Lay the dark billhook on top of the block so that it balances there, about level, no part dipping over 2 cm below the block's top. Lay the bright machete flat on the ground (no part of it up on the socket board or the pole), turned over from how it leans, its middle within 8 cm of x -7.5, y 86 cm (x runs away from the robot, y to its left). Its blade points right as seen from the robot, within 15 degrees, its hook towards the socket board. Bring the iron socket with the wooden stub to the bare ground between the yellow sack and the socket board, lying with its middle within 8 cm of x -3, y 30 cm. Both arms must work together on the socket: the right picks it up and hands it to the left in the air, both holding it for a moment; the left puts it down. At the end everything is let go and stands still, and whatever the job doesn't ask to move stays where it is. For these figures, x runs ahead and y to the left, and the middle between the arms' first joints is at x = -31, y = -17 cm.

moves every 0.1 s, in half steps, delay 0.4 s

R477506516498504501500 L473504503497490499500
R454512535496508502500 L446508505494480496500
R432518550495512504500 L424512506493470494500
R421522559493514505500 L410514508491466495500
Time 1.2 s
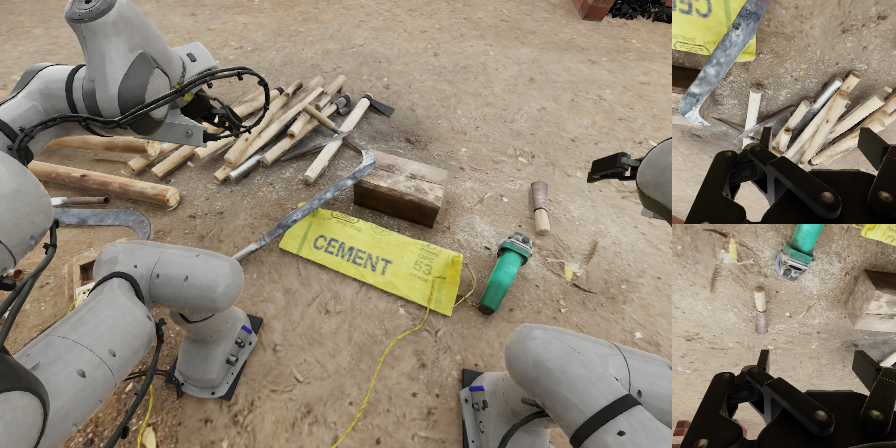C554 R636611353511586550403498526088e583572210 L435620399511590543402502521089e416573252

R421522564493514505500 L408512508490464496500
R423518565495514504500 L410510512490464496500
R421514566496514506500 L409508515490464496500
R419514566496514506500 L407506517490464496500
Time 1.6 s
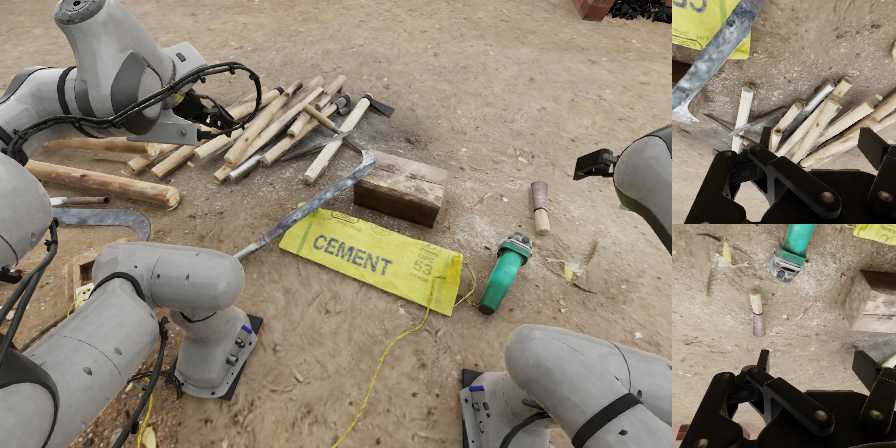C554 R630613356513587548404498529088e583571212 L428621399510590542401505512089e419572252

R419512565494514507500 L407506517489464494500
R416514564494514507500 L406506520489464494500
R416514564495516509500 L406506520490464496500
R413514562495516509500 L405506521490464496500
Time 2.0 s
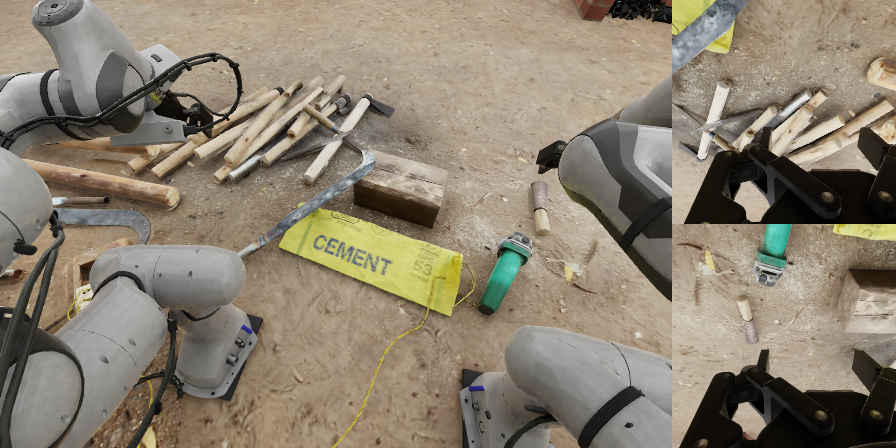C554 R618617364515589544407498536088e582565218 L415624399505592540401508494089e425569254

R413514561495514509500 L405506522490462496500
R413514561496514506500 L403506521490462496500
R414514558496514506500 L403506521490464496500
R414514558494516507500 L401506522490464496500
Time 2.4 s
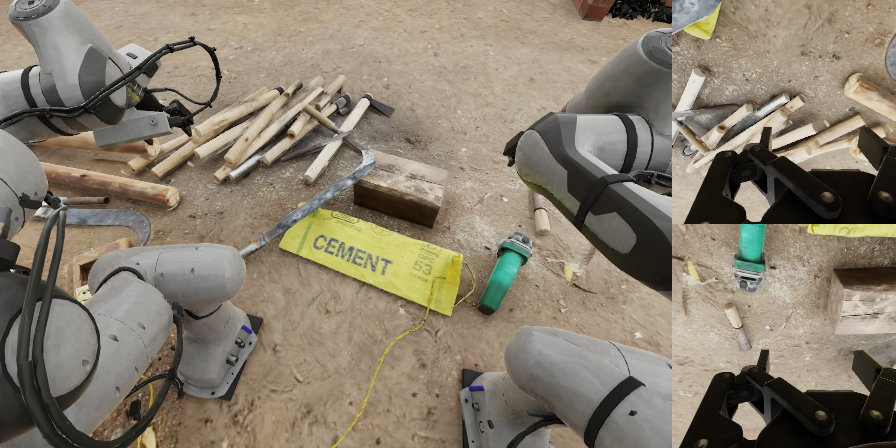C554 R606620371516590540409498542088e581560226 L403626400502593536403511477089e428564259

R415514555494516507500 L401506522490464496500
R417514555494516507500 L401506522490464496500
R415516551492516508500 L401508522490464498500
R412516548492516508500 L401508522490464498500
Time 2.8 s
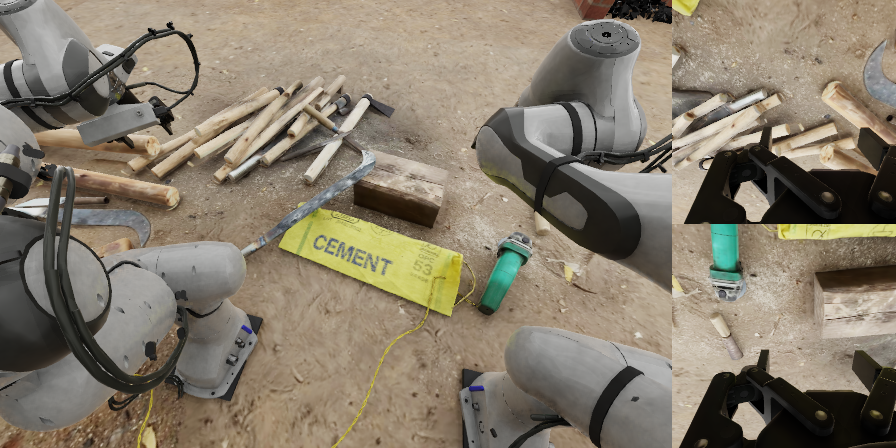C554 R593623377517592536412497548088e581555234 L390627401499595532410513459089e430559267

R413516545492518508500 L401508522490464498500
R413516541490518506500 L399508523488464497500
R414514538489518505500 L399506523490462496500
R416512538489516505500 L401506522490462496500
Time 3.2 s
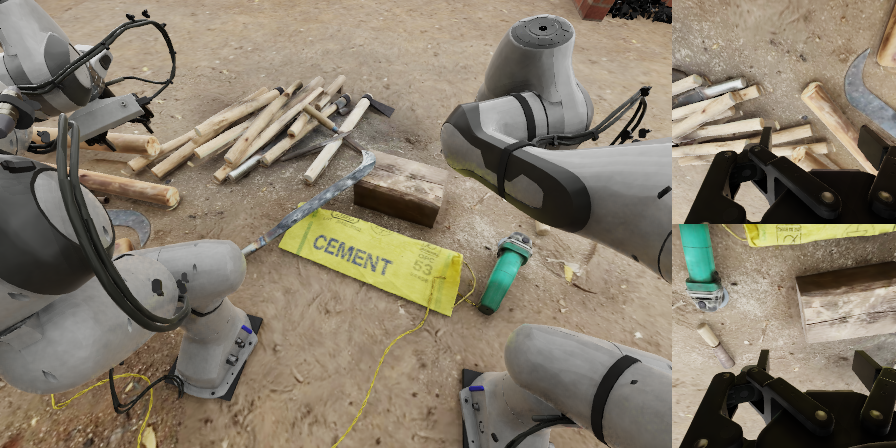C554 R579626384517593533416496553088e580551243 L377629402497596527419514444089e430554276

R414512538491516504500 L400508520489464494500
R414514538491516504500 L402508520489464494500
R413514536490516502500 L405506521489464494500
R413514535489516505500 L408506519488464492500
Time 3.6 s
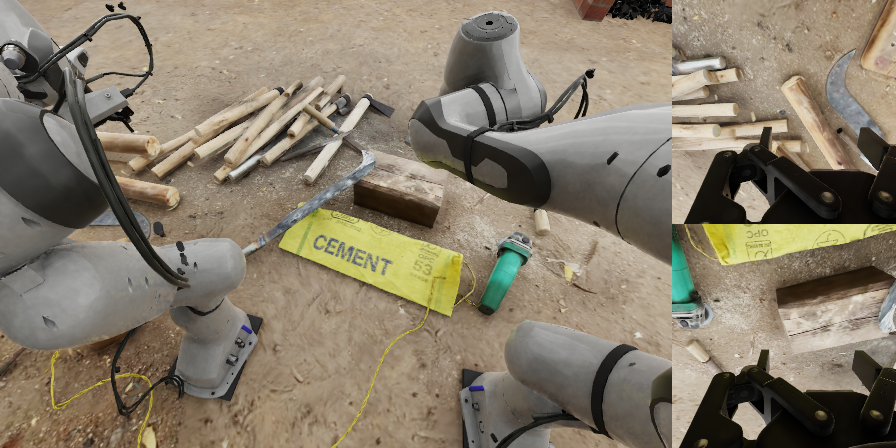C554 R565629389516594529420495560088e579549253 L364631403495597522430513429089e428549287

R410512534489516505500 L408506519487464490500
R410512534490516506500 L410506518489464489500
R409512532490516506500 L408506519490462491500
R407512531490516506500 L406506520490462491500
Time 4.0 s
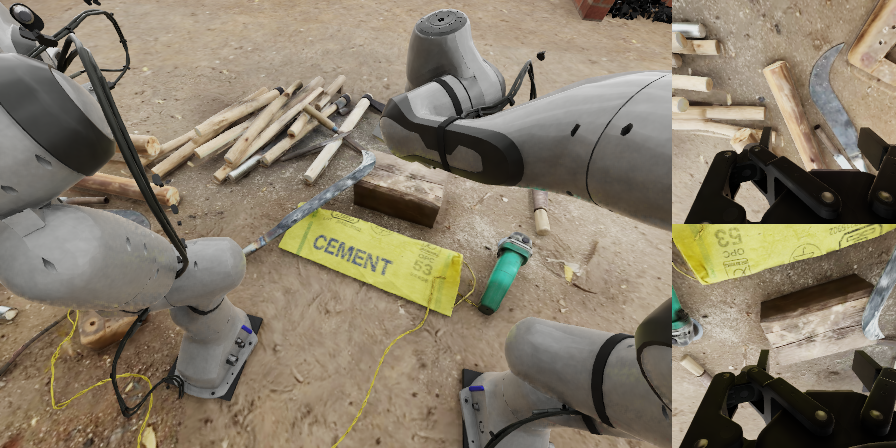C554 R552632392517595525424496565088e580547265 L350633404493598517444511418089e424547298

R407514531490516506500 L408506519490464491500
R402514530489516509500 L408506519489464489500
R399516527488516512500 L408506519487464490500
R403518523487516510500 L411506520488466492500
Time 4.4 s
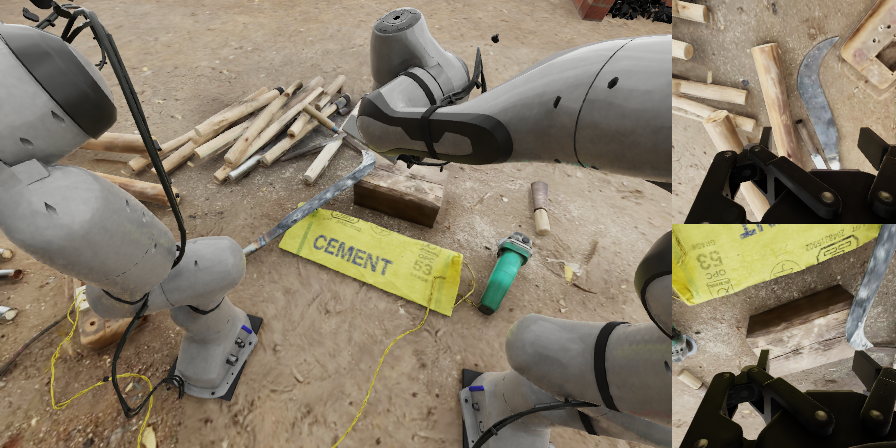C554 R539635395518596521428497570088e584546279 L337635405494599512460509409089e420546310

R428516519490512506500 L432502520491474493500
R440512517491512504500 L441500520493478494500
R450508515493510503500 L451498516495480493500
R456504514494510500500 L454496515496482495500
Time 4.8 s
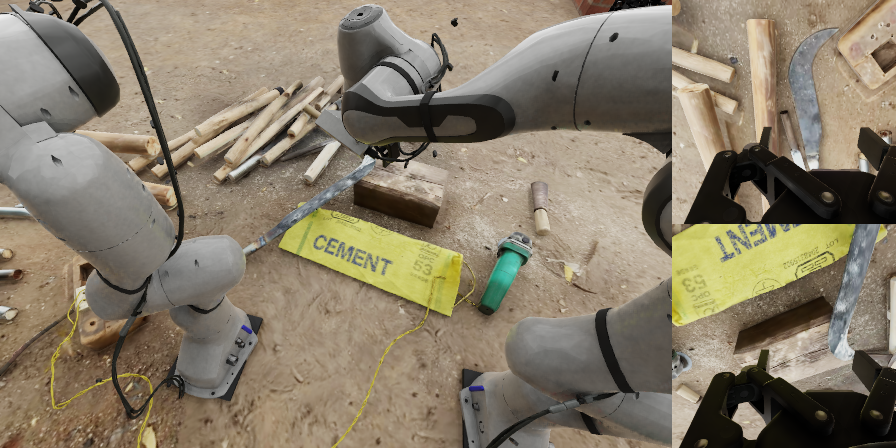C554 R525637398516597518433498574088e592549297 L324637406496600507477506403089e415548322

R463502511496508500500 L460494513496484495500
R470500511497508499500 L466494512496486495500
R476500510497506499500 L472494512498488494500
R482498508499506498500 L476494510498490494500
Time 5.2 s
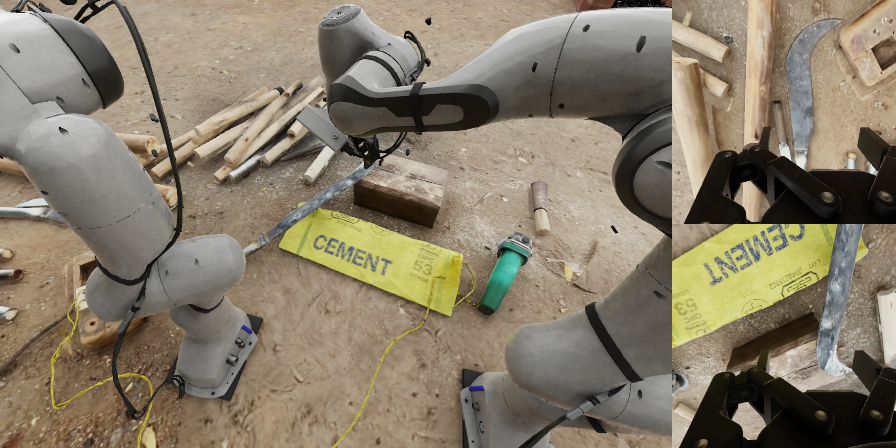C554 R515639400514598513436499577088e592555309 L316639408497600503488503401089e411551332

R484498509499506498500 L478494509498490496500
R484498509498506496500 L480494509498490496500
R486498508498506496500 L480494510498490496500
R490498506498506496500 L487492510498492496500
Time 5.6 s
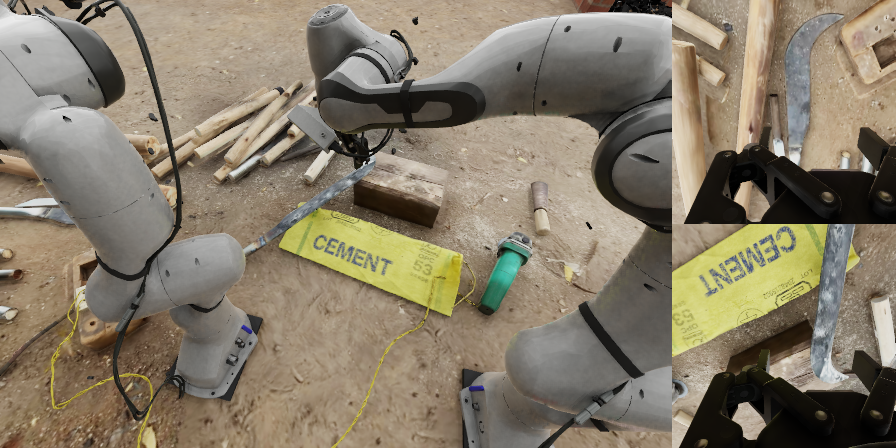C554 R510640401513599511438499578088e591558314 L311639408498600501494501400089e408553336

R496496506 L490492508498494496500
R500496506 L495492509
R504494505 L497492508
R504494505 L498490505
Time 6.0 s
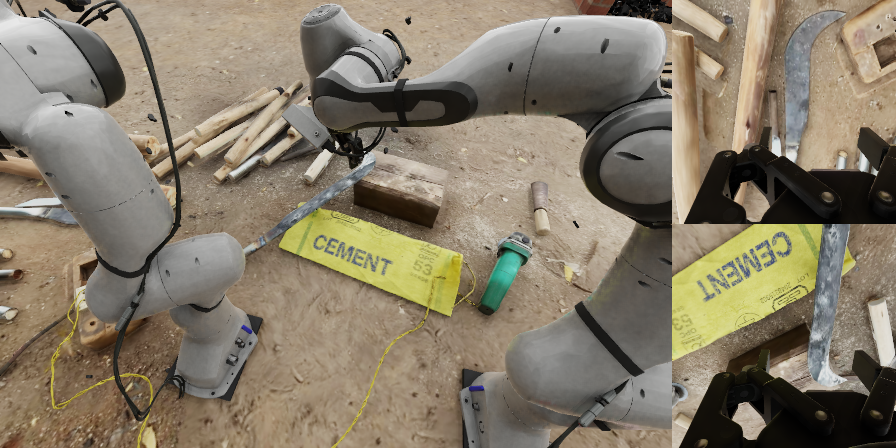C554 R507641401513599510439500579088e589560316 L309640408499600500497500400089e406554339

R506494504 L498490505
R503494503 L498492505
R501496502 L499496503
hold
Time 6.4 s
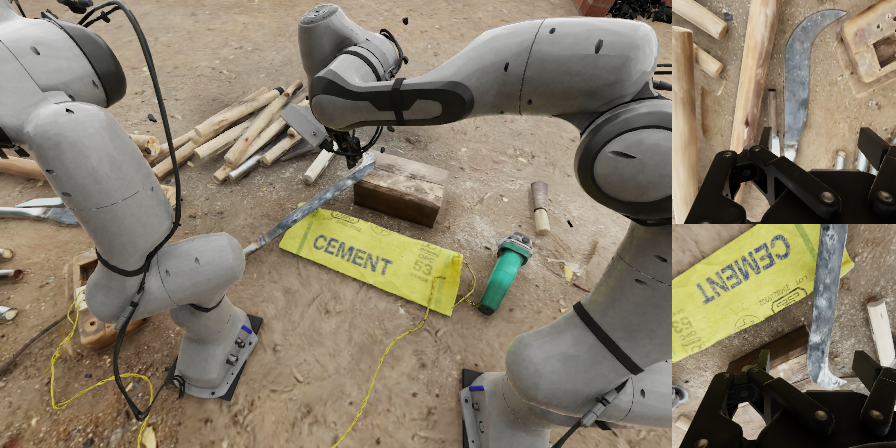C554 R507641401513599510440500580088e589560318 L308640409499600499499499400089e406555340

hold
hold
hold
hold
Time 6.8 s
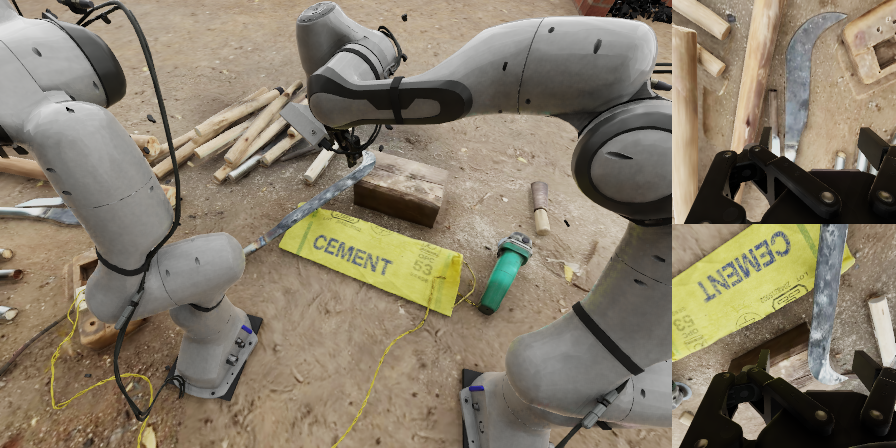C554 R507640402514598510441501581088e588561318 L308639409500600500500500400089e405555341

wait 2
R488518498 L478520500501502502500
R474536496 L458540503502502504500
R463552494497500499500 L436560503500502506500
R464548496 L440558506501504508500
R461550499 L432562509501504508500
R457550501498500501500 L429562512502506510500
R455554502498500501500 L423564513502506510500
